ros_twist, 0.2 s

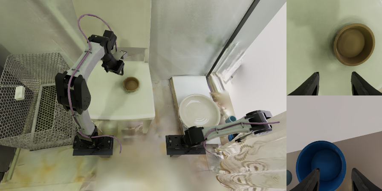R 45 -704 139, -1 -61 -79, -97 20 -14, 37. L 343 115 506, 7 -27 -96, -49 -85 20, 38. Camera -172 -3 1232, 46 -2 -89, -1 -100 2

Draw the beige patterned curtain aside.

right_twist: {linear: {x: -0.012, y: -0.007, z: -0.113}, angular: {x: 0.00, y: 0.00, z: 0.00}}
right_gripper: {position: 0.038}
left_twist: {linear: {x: 0.005, y: -0.046, z: -0.108}, angular: {x: -0.01, y: 0.01, z: -0.03}}
left_gripper: {position: 0.038}
